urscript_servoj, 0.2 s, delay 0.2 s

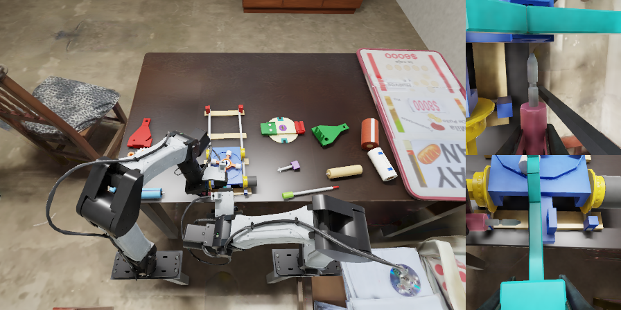R joints 83 91 52 -46 45 76, 151 3 88, 71 -2 -70, 5 -100 9, 30. L joints -27 98 63 -61 20 60, 214 75 65, -24 -27 -93, -97 -3 26, 15. Camera -98 -2 843, 51 -2 -86, -2 -100 2
servoj([1.4564, 1.5949, 0.9092, -0.8030, 0.7896, 1.3300]) # right
rq_move(178) # right
servoj([-0.4703, 1.7164, 1.1078, -1.0627, 0.3571, 1.0511]) # left
rq_move(215) # left

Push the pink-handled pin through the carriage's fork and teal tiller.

servoj([1.4655, 1.6453, 0.9263, -0.8433, 0.7974, 1.3654]) # right
rq_move(255) # right
rq_move(255) # left
